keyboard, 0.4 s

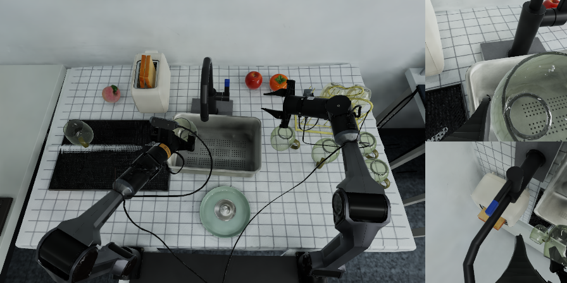R 159 680 457, -74 49 46, -12 58 -81, 39. L -123 748 388, 30 58 76, 95 -9 -31, 89. Camera 937, -2 91 42, 100 2 0

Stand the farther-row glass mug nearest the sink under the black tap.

R> a18 f1 w17 k3 e2 j6 x1 L> d25 f37 w1 k4 e2 j2 x41
